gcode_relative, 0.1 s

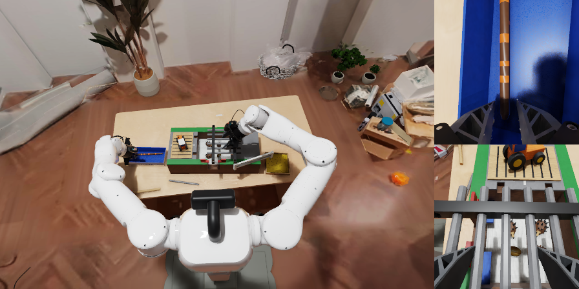R 477 -54 204, 2 59 -81, 100 -4 0, 64. L 538 449 23, 33 -20 -92, -94 1 -34, 20. Camera -173 -20 1273, 52 0 -86, -4 -100 -2

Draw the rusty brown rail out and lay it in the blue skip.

T1 G91 G1 X0.0 Y0.0 Z0.0 A0.0 B0.0 C0.0 S47.4
T2 G91 G1 X-0.8 Y0.7 Z2.5 A0.0 B0.0 C0.0 S19.6
